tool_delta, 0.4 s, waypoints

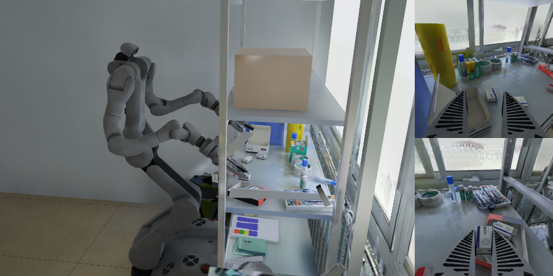R 172 745 1557, 80 52 -29, -33 -1 -94, 34. L 236 691 2029, 71 41 -57, -63 0 -78, 78. Base. Camera 828, 0 34 94, 100 0 0

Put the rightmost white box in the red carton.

R494528507483500511466 L500500500500500500502 B500500500
